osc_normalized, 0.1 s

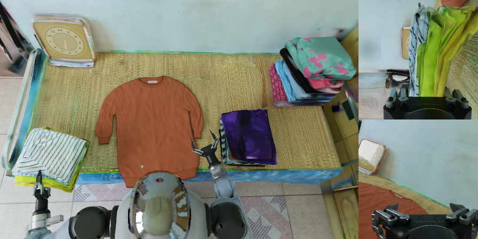R 414 -198 186, 94 33 -7, 33 -88 34, 103. L 230 567 160, 98 18 -3, -3 0 -100, 53. Camera 0 -9 1318, 40 -7 -91, -3 -100 6

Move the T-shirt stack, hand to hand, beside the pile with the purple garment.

[-0.003, 0.006, 0.012, -0.032, -0.028, 0.030, -1.00, 0.006, -0.048, 0.031, -0.002, 0.001, -0.049, 0.74]
